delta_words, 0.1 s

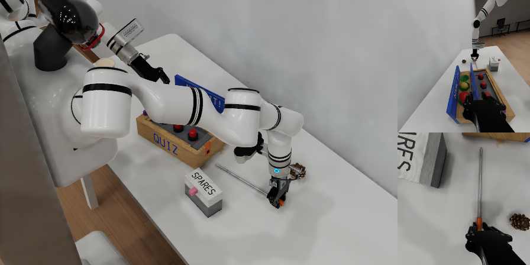R 227 1018 773, 12 99 4, 64 -11 76, 24. L -110 894 1113, 70 56 -44, -63 19 -75, 33. Camera 1032, 0 70 72, 100 0 0

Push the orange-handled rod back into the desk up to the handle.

R near 1 tipaway 0 close 6 L right 0 close 1
